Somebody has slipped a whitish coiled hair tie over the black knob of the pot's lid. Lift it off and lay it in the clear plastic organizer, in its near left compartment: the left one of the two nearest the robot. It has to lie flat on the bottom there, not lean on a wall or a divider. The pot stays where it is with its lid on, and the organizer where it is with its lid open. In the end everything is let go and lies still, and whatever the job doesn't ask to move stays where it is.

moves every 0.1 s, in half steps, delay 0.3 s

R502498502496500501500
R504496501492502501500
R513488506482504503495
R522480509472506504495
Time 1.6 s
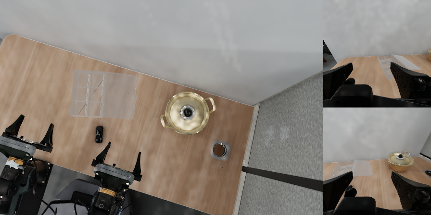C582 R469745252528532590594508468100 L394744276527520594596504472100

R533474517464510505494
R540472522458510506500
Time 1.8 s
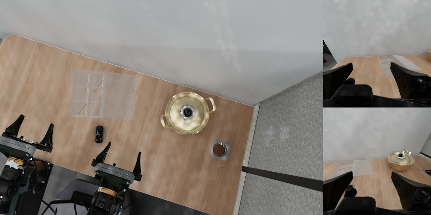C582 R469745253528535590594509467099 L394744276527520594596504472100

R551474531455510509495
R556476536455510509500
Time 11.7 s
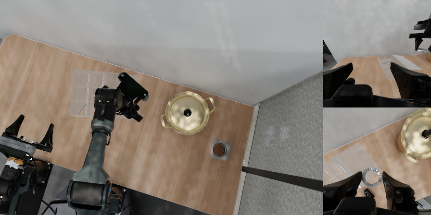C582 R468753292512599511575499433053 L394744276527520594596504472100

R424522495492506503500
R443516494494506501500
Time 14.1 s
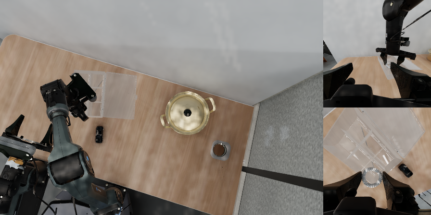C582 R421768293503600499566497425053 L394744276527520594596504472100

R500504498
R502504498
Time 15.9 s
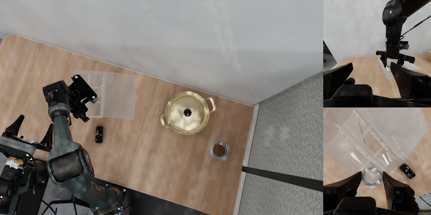C582 R421772292502600497566497425053 L394744276527520594596504472100

R500512498
R500512498
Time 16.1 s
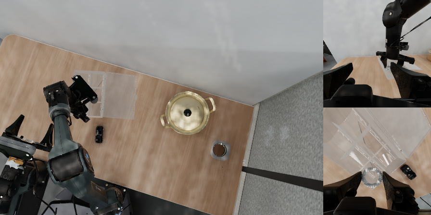C582 R421773292502600497566497425053 L394744276527520594596504472100

R500508498
R501506496
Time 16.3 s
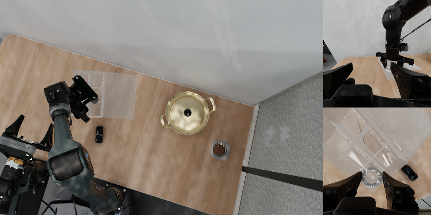C582 R421774292502600497566497425053 L394744276527520594596504472100

R501504496
R501502496
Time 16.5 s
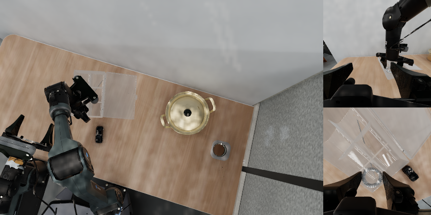C582 R421775292502600497566497425053 L394744276527520594596504472100

hold
hold
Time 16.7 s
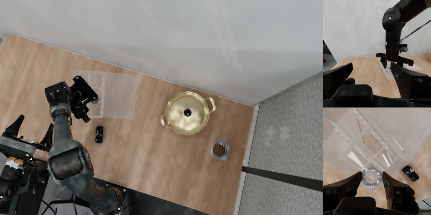C582 R421775292502600497566497425053 L394744276527520594596504472100

R500500498498498500514
hold
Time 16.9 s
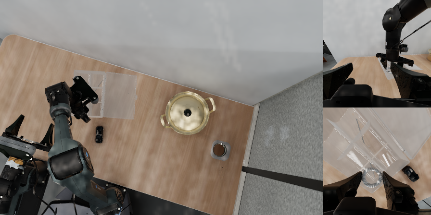C582 R421775292502600497566496425053 L394744276527520594596504472100

R500500498500498500496
R498500498500500500491
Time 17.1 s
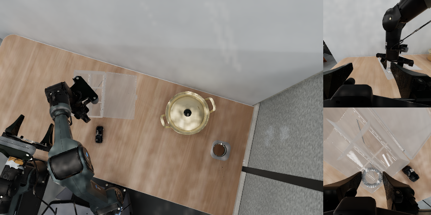C582 R421775292502600497566497425055 L394744276527520594596504472100

R498502498500500500493
hold
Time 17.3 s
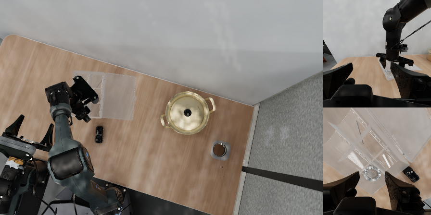C582 R421775292502600497567497425063 L394744276527520594596504472100

hold
hold
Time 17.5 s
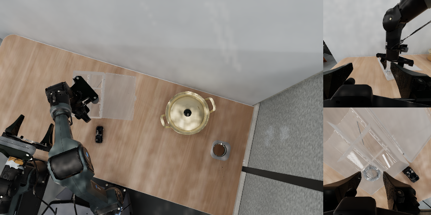C582 R421775292502600497567497426055 L394744276527520594596504472100

hold
hold
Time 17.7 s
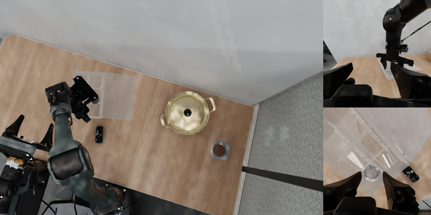C582 R421775292502600497567497425054 L394744276527520594596504472100

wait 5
R502486500
R500474500
R500442502507500495500
R501410504517500489500
R501406504521500489500
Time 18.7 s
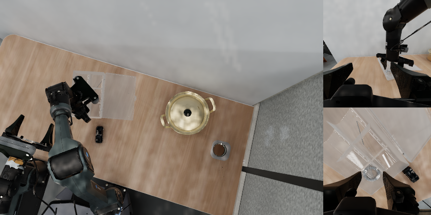C582 R421775292502600497567496425054 L394744276527520594596504472100

R503420506522500487500
R507450505515500490500
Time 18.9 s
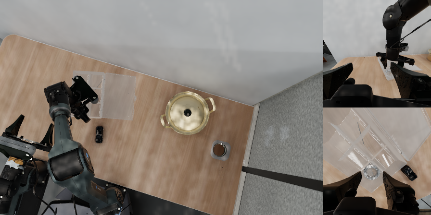C582 R421772292502600498566497425054 L394744276527520594596504472100

R507472503509500493500
R507482503
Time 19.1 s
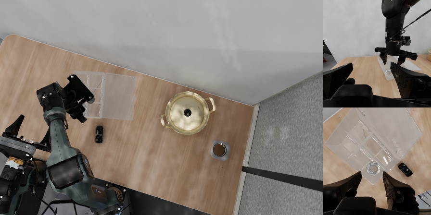C582 R420765292505600504566499425054 L394744276527520594596504472100

R505486503
R505486503
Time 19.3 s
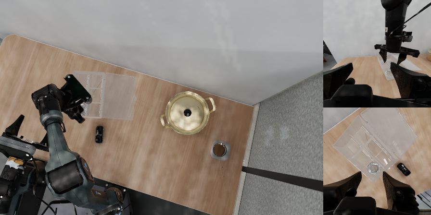C582 R420762292507599507566500425054 L394744276527520594596504472100

R505486503
R505488503
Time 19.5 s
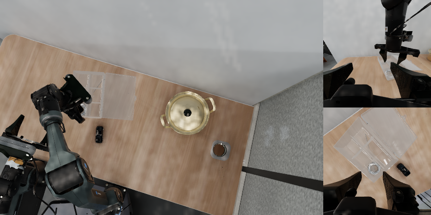C582 R420762292508599508566500425054 L394744276527520594596504472100

R502492502
R500496500
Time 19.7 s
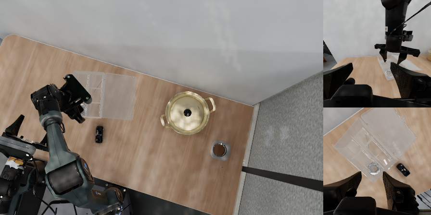C582 R421761292508599508566500425054 L394744276527520594596504472100

hold
hold
